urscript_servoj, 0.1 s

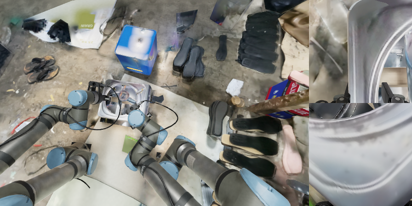R joints -30 -67 -145 -54 89 19, 262 -127 97, 7 5 -100, 66 -75 1, 75. L joints -95 -82 -139 -33 91 -1, 398 144 112, 30 -1 -95, -7 -100 -1, 45. Camera 190 -261 980, 22 8 -97, 11 -99 -5
servoj([-0.5266, -1.1766, -2.5349, -0.9417, 1.5617, 0.3253]) # right
rq_move(36) # right
servoj([-1.6525, -1.4362, -2.4197, -0.5806, 1.5957, -0.0120]) # left
rq_move(124) # left

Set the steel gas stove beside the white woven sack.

servoj([-0.5200, -1.1784, -2.5189, -0.9439, 1.5580, 0.3307]) # right
rq_move(128) # right
servoj([-1.6431, -1.4278, -2.4157, -0.5944, 1.5866, -0.0013]) # left
rq_move(189) # left
